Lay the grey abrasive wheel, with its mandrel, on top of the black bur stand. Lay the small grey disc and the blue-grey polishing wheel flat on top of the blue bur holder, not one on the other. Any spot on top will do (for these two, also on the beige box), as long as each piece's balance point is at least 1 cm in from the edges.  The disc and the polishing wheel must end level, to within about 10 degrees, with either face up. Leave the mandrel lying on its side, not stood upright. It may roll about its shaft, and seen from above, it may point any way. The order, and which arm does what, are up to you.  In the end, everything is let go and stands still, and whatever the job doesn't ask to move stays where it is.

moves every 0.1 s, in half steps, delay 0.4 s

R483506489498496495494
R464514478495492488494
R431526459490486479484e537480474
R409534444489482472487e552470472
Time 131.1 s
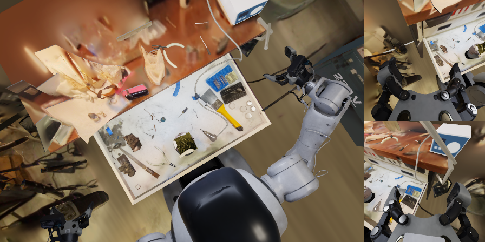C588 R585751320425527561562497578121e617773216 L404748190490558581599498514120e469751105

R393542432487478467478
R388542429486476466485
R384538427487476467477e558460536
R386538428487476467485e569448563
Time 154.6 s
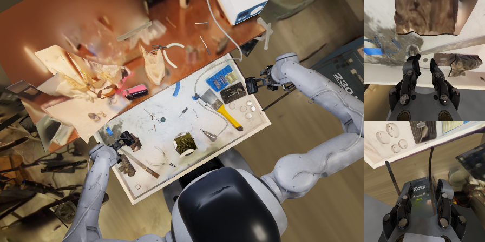C588 R597800308500600501477499597060e648710254 L424831226500600500561500421022e416735155

L500508500
L503510499
L503508499
L501506498
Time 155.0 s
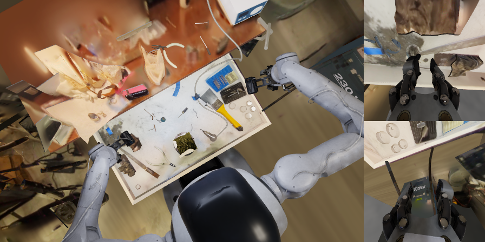C588 R597800308500600501477499597060e648710254 L423831226500600500561500421022e416735155

L501504498
L501504498
L501504498
L501504498
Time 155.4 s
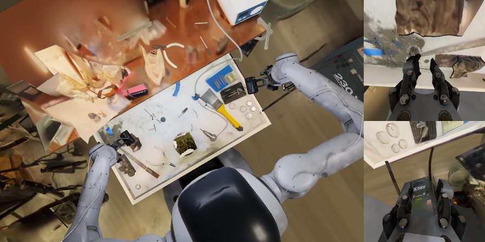C588 R597800308500600501477499597060e648710254 L423832227500600500561500421022e416736156

L501504498
L501504498
L501504498
L501504498
L501504498
L501504498
L501504498
L501504498500500500477
L501504498500500500477
L504504497500500500489
L504502497500500500489
L504502497500500500489
L504502497
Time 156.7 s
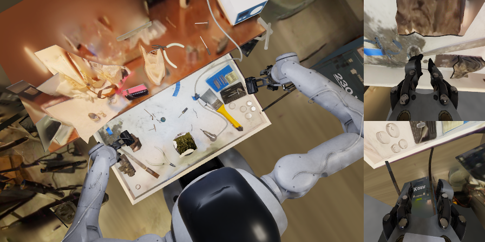C588 R597800308500600501477499597060e648710254 L423832227500600500561500421012e416736156

L504502497
L504502497
L504502497
L504502497
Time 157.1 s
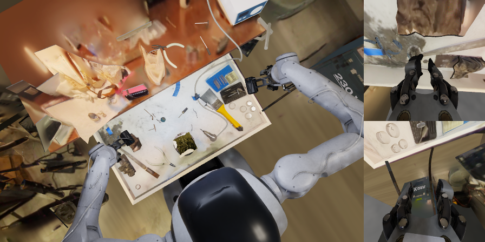C588 R597800308500600501477499597060e648710254 L423832227500600501562501421012e416735155

L504502497
L504502497
L504502497
L504502497
L504502497
L504480497
L505456498
L509414509
L512386517
L531376531
L548380537
L577398552510498494490
L593416560517496488490
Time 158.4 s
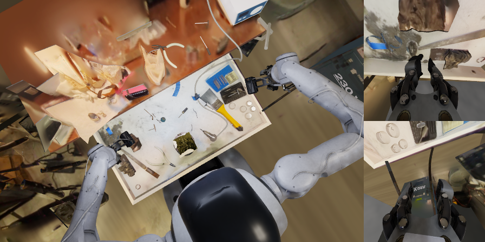C588 R597800308500600501477499597060e648710254 L426818226501600499562499421012e414731154

L608438562519496485490
L613454565519494485490e504502551
L617472565516494486490e509508563
L618482563514496489490
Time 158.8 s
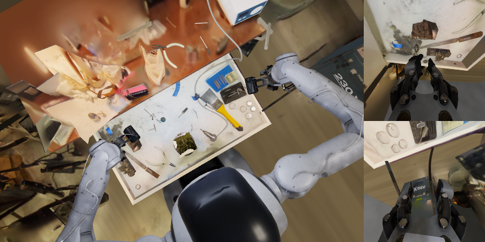C588 R597800308500600501477499597060e648710254 L440798234504600504564500423012e413728159

L622488565515496487490
L623490567516498486490
L618494567513496487490
L616496568513494487490e541520579
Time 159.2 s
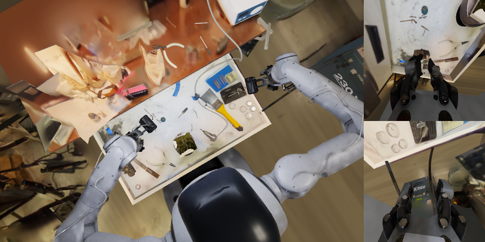C588 R597800308500600501477499597060e648710254 L462792247513598516569502428012e415731169

L617498571513494487490e547516577
L609498572514496489490
L612500576514496489490
L612502576513494487490
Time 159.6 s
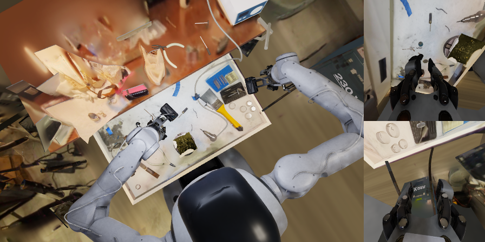C588 R597800308500600501477499597060e648710254 L487791261522594527573502431012e423737184

L611506577513494487490
L609508578512494488490
L607512577513494487490
L606514579514492485490
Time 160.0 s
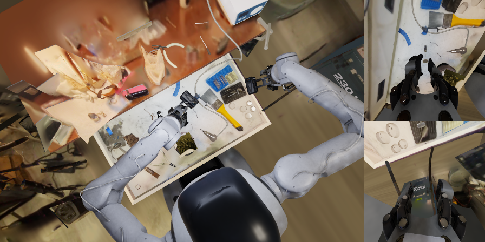C588 R597800308500600501477499597060e648710254 L509791277529588538576503435012e436742198

L602526577514490485490e602534524
L603532576515492483490e610532517
L589564560508494488490
L569588550
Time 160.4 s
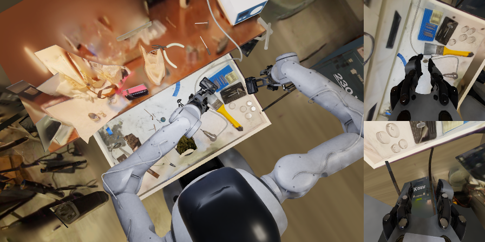C588 R597800308500600501477499597060e648710254 L531793294535580548580502439012e453746208

L537600525
L512598508
L498578499
L499556497
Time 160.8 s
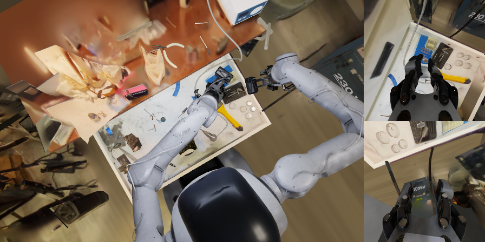C588 R597800308500600501477499597060e648710254 L549804308539573556582501443012e472750211

L503534499
L498526499
L500512500
hold
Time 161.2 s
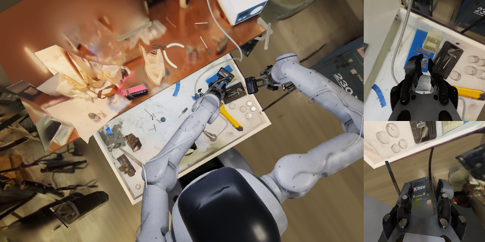C588 R597800308500600501477499597060e648710254 L551820309538574556582501443012e482751212

hold
hold
hold
L500500500500502500525
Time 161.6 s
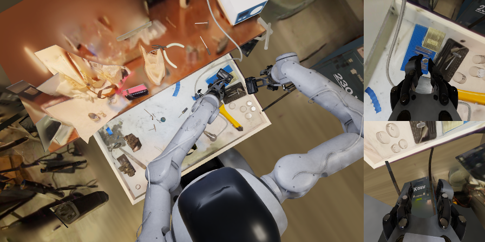C588 R597800308500600501477499597060e648710254 L550823309538574556582501443012e484751212

L500500500500502500525
L500498500500500500520
hold
hold
hold
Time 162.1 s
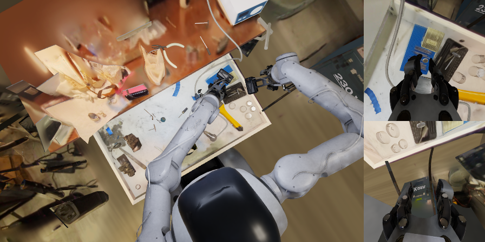C588 R597800308500600501477499597060e648710254 L550823308538574555582500442031e484751212

hold
L489482495
L479462488
L449454468496502503500
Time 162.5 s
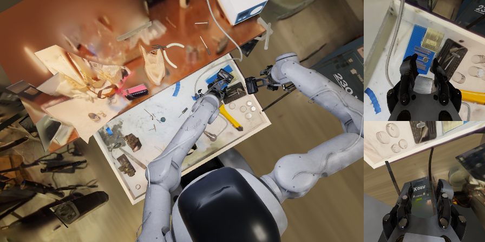C588 R597800308500600501477499597060e648710254 L551823308538574555582500443035e482751211

L423456448495506506500
L400468437488514516500
L396474431479522525500
L394476434479522525500
L394480434482518522500e430488474
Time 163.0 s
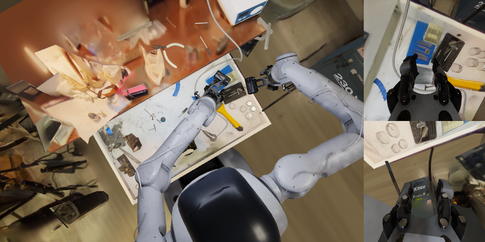C588 R597800308500600501477499597060e648710254 L541816301537577552581501441035e470752209

L391488432481518524500e437490469
L393492432480518523500
L390498434477520524500
L385504439475522528500
